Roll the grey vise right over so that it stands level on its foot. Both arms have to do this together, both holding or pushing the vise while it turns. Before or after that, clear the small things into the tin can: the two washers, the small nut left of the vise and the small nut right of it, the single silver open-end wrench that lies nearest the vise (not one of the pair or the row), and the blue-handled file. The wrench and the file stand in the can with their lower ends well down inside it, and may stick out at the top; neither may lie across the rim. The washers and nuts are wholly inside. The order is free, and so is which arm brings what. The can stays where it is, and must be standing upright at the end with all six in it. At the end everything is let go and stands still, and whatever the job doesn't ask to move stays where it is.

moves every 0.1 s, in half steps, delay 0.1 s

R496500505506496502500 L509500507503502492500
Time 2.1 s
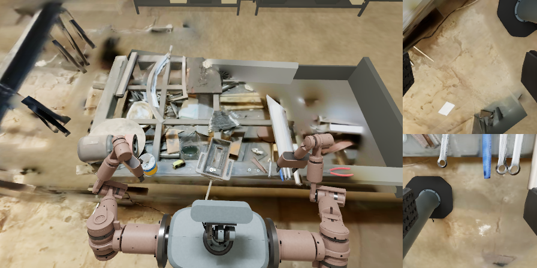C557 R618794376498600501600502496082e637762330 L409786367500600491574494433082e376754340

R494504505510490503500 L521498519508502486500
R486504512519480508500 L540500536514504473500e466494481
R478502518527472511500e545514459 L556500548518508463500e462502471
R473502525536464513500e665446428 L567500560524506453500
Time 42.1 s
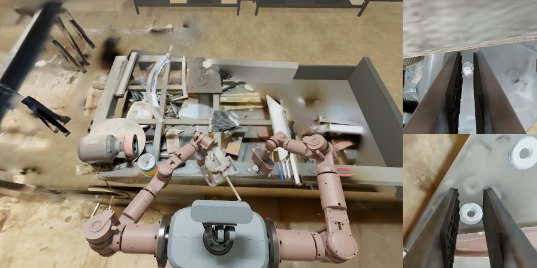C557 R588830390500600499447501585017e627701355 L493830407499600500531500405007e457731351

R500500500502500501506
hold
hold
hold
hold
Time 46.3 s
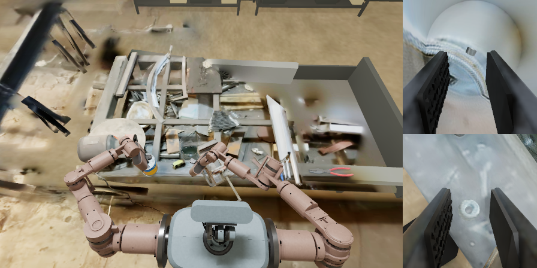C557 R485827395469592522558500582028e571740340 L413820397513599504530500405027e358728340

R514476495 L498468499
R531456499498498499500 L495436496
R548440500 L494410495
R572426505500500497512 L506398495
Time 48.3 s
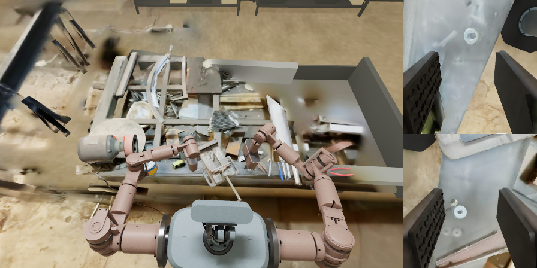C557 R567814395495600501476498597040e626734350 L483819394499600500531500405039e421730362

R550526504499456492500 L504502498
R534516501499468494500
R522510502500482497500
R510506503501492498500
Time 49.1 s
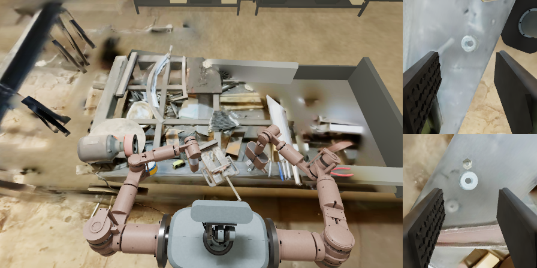C557 R577820395500600499446501584040e629734349 L484819394499600500531500405039e423730362

R498504499500500500491 L502508501499500502491
R497508498500500500491 L504514501499500502491
R497518498 L507522498
R496526495 L510530497
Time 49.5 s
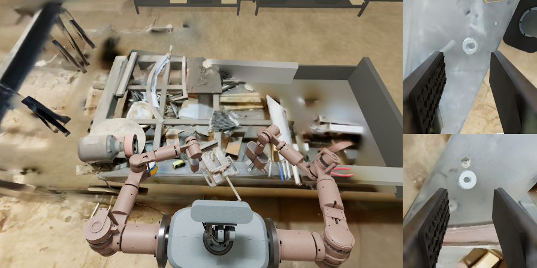C557 R577820395500600500446500584032e629735348 L485821394499600500531500405032e424731361

R496532492 L508536499
R495536494 L507536498
R496532495 L504528498
R498524496 L501520498
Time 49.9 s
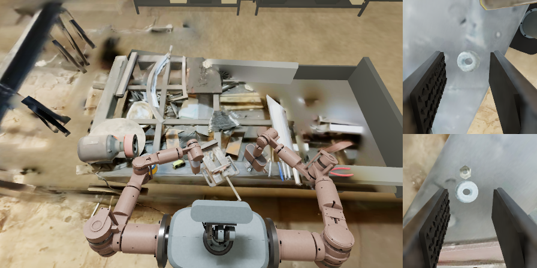C557 R576827394500600500447500585032e628738347 L486828394499600500531500405031e427734360

R500514497 L501510498
R500508500 L501504498
R500504500
hold
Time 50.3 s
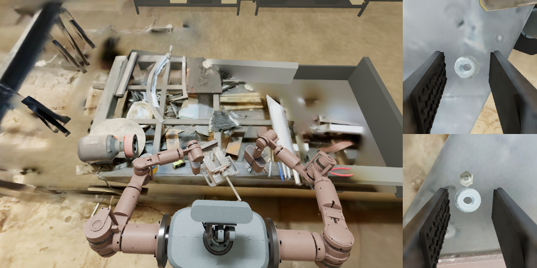C557 R576830394500600500447500585032e628739347 L486830393499600499531500405031e427735359

hold
hold
R500500500500500500481 L500502500500498500481
R500500500500500500480 L500502500500498500481
R500500500500500500492 L500500500500500500492
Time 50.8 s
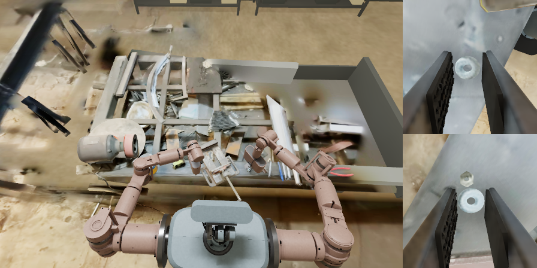C557 R576830394500600500447500585019e628739347 L486830394499600500531500405019e428735359

R500500500500500500494 L500498500500500500495
R500500500500500500494 L501496498500500500495
R500500500500500500494 L500498500500498500495
R500500500500500500504 L500500500500500500505
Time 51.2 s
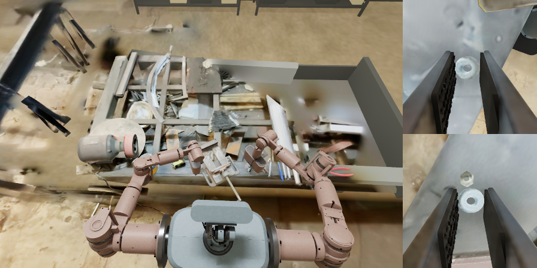C557 R576830394500600500447500585018e628739347 L486830393499600499531500405017e428735359

hold
hold
hold
R500500500500500500514
R500500500500500500506
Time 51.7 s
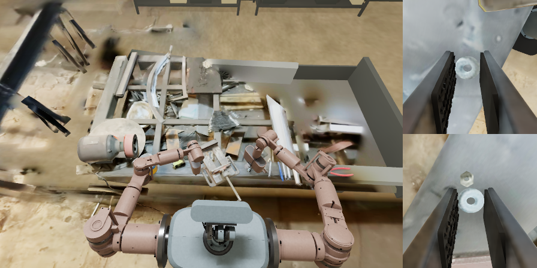C557 R576830394500600500447500585022e628739347 L486830393499600499531500405017e428735359

hold
hold
hold
hold
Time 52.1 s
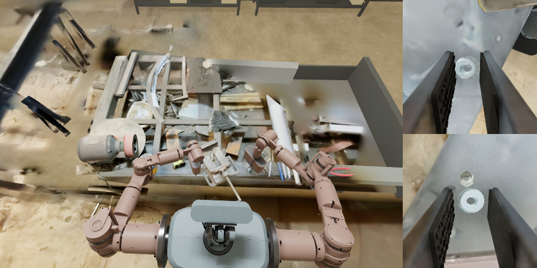C557 R576830394500600500447500585025e628739347 L486830393499600499531500405017e428735359

hold
R500502500
hold
R500502500500500500487
R500502500500500500487
R499500502500500500494
R500502500500500500494
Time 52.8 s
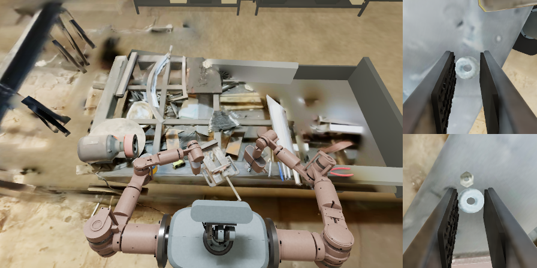C557 R576830394500600500447500585018e628739347 L486830393499600499531500405017e428735359

R500502500500500500494
R500500500500500500504
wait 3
R500490500 L500490500
R500478500 L500478500
R492460501500510503500 L494456501
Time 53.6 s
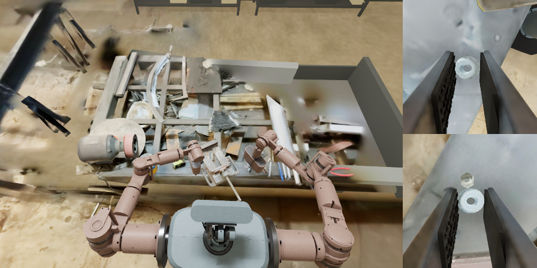C557 R576829393500600499446501584018e628739347 L486829393499600499531500405017e427734360

R482448501500520503500 L490438500
R466446501501536506500 L468428503502500497500
R452446503501550508500 L445424506504500495500
R440452502500560510500 L411432507502500494500
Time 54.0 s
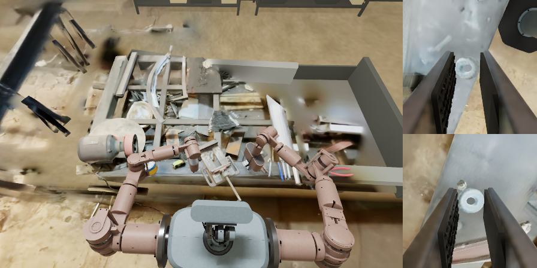C557 R572820393497600500467500594018e627736348 L482816393500600500530500405017e419729362

R433458501500568510500 L390442506503500492500
R430460499500568510500 L375448507505498491500
R430460499501568511500e464518500 L371448506503500490500
R424464500501562511500e457520500 L368448507502498491500e372500456
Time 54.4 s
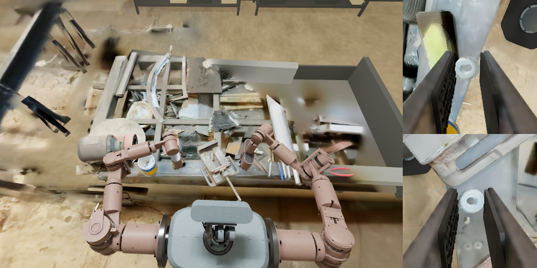C557 R558810394490599503520499598018e621736350 L460803393506600502529500404017e393725360

R417470499503556512500 L371450506503496492500e382502449
R402480500505538514500 L372458505503498492500
R386484500506524515500 L367462506503498492500
R372492499507512513500 L380484505501496496500
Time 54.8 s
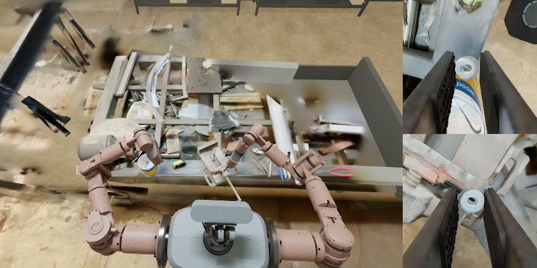C557 R539804394484598511554500584018e611739350 L434793395512599504529501404017e370724351

R363498500509500515500 L390504506
R364512499509498515500 L424538504
R370526495507498513500e413522475 L454566504e479540468
R379548493507498511500e413524468 L483588502e499552479
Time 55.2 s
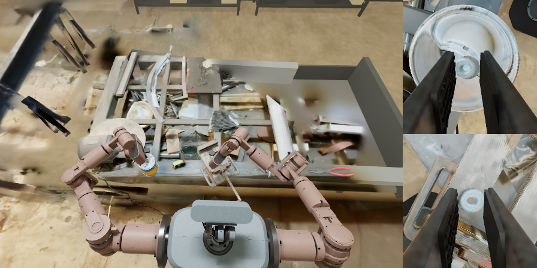C557 R512805395474595518557500582018e594741348 L415797396513599505530501405017e358725341

R390566488504500508500 L507600501
R412574490 L513588500
R426574491500500503500 L511572499
R450560496 L507546498
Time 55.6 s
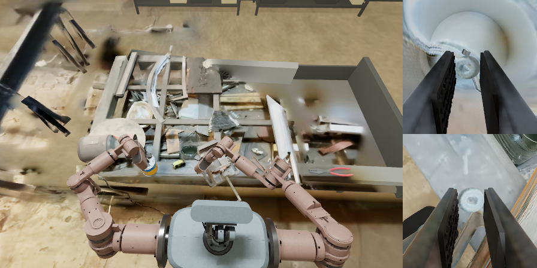C557 R492818395469593521557500582018e578744342 L415815397513599505530500405017e359734339

R467544500 L503526500
R483528499 L502512501501500498514
R492516501 L501504498501500498510
R497508500502500501514 L498500499
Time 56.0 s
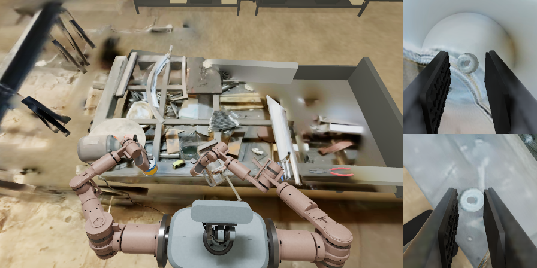C557 R486827395469593521557501582018e570743338 L416820396514599505530500405026e360737338

R500502500500500500509
hold
hold
hold
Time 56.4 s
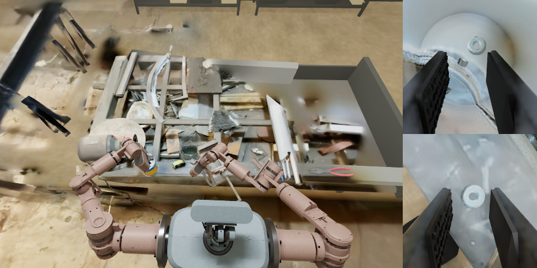C557 R486828394469593521557501582028e569744338 L416820396514599505530500405027e360737338

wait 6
R504488498 L498484499
R511476496 L497470498
R528456496 L491438498
R547442498 L487412497
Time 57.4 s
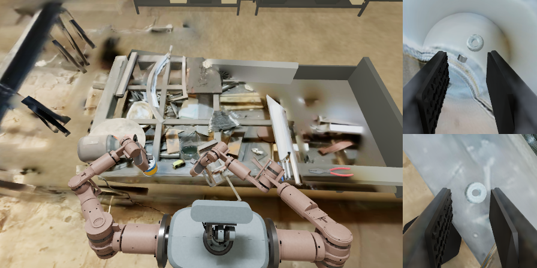C557 R487824393468593520557502582028e573744339 L415815396514599504530500405027e359735338

R566426503500498497513 L497398500
R584420506498500493513 L508394499
R599434509496502492500 L542424497
R609450509496500492500 L572454498
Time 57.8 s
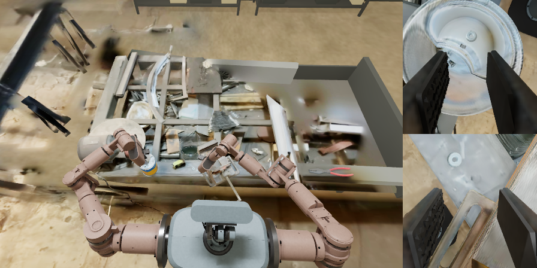C557 R501809393471594518556501583040e586743345 L416796395514599505531500405027e359727341

R620470505493500489500 L602492496498504503513
R627486502491500488500 L622522496498504506513e596524559
R628498501491502485500 L630544495498504509500e611534556
R630504499491502485500 L629556494495502509500
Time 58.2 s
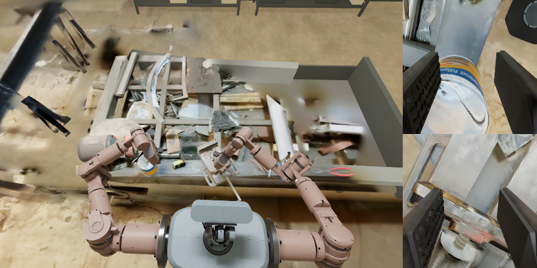C557 R526804393479597513556501583040e602741348 L437795395511599504531501405040e373728351

R626518497491502485500 L628558495497502510500
R623530494491506485500 L628560495497504510500
R619542491490508487500e556524483 L622560493495504509500
R615554488488508486500e552528479 L616560494497502508500
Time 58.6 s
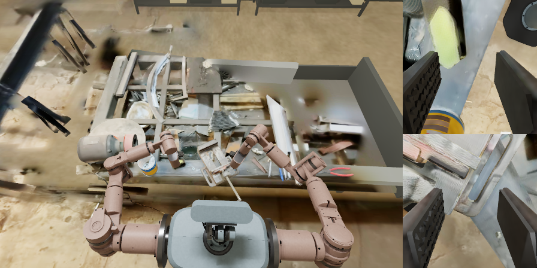C557 R552807393489599507558500581040e616741348 L462807394503600501530500405040e398732359

R598554485490508487500 L596552493498502506500
R583548488493506489500 L577546492
R559534493495504494500 L552532495
R538522494496502495500 L531520496e536516493
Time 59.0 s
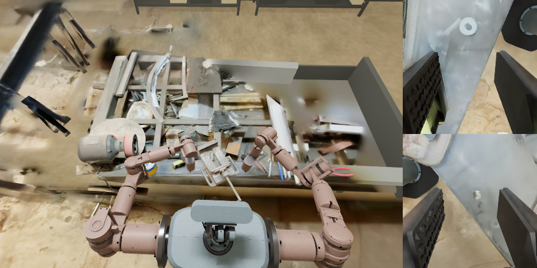C557 R571817390498600501562500579040e625745345 L480818394500600500530500405040e418735360

R517510498 L514508498
R506502499 L504504498
hold
hold
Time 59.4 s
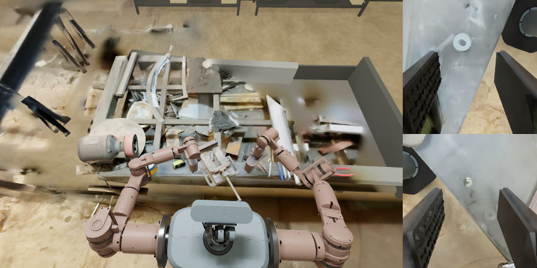C557 R574819390499600500562500578040e627746344 L483820394500600500530500405040e422737359

hold
R499508502500500500483 L502504501502500501491
R496514502500500500483 L503510502502500501491
R494526501500500500493 L505518504
R492534501 L506526505
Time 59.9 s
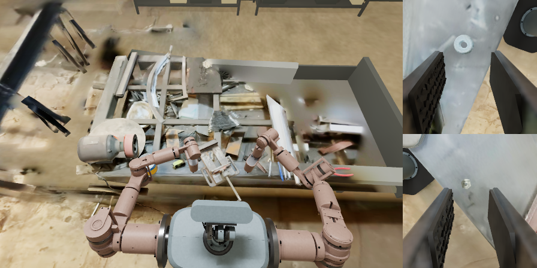C557 R574821390499600500562500578025e626747344 L483821394499600501530501405032e423737359

R493536499 L506532505
R494534498 L506534505
R497522500 L503530502
R498512499 L502524501
